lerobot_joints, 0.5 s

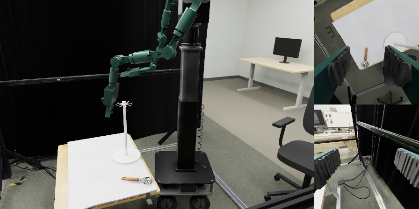R joints -84 75 90 -10 11 -58 12, 538 -478 467, 98 -1 -21, -1 -100 2, 80. L joints 62 84 -88 -51 -7 69 -8, 493 452 455, 18 -3 -98, -9 -100 1, 49. Torso joints 356. Base. Camera 229 1690 957, -1 -94 -34, -100 1 0
{"right_j1.pos": -84.1, "right_j2.pos": 74.5, "right_j3.pos": 90.3, "right_j4.pos": -10.4, "right_j5.pos": 11.4, "right_j6.pos": -58.2, "right_j7.pos": 12.1, "right_grip.pos": 100, "left_j1.pos": 61.8, "left_j2.pos": 83.8, "left_j3.pos": -88.3, "left_j4.pos": -51.2, "left_j5.pos": -6.5, "left_j6.pos": 68.5, "left_j7.pos": -7.5, "left_grip.pos": 61, "t1.pos": 355.8, "forward.pos": 0.0, "left.pos": 0.0, "turn_left.pos": 0.0}

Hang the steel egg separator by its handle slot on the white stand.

{"right_j1.pos": -85.4, "right_j2.pos": 74.5, "right_j3.pos": 89.3, "right_j4.pos": -12.2, "right_j5.pos": 13.9, "right_j6.pos": -61.0, "right_j7.pos": 11.3, "right_grip.pos": 100, "left_j1.pos": 59.7, "left_j2.pos": 83.2, "left_j3.pos": -87.8, "left_j4.pos": -52.4, "left_j5.pos": -7.8, "left_j6.pos": 76.0, "left_j7.pos": -6.8, "left_grip.pos": 60, "t1.pos": 314.6, "forward.pos": 0.0, "left.pos": 0.0, "turn_left.pos": 0.0}
